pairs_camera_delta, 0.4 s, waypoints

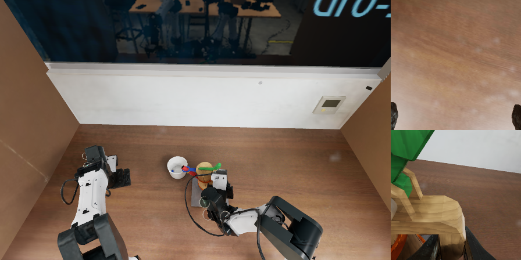R 122 202 850, 27 -56 79, 95 4 -30, 16. L -327 216 802, -9 37 92, 97 -18 17, 92. Camera 889, 1 -66 -75

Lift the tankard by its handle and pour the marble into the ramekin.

R: position x=+24 y=+41 z=-10 rotation rx=+2.9 ry=-2.6 rz=+13.4 grip=-16 | L: position x=+0 y=+0 z=+0 grip=+1
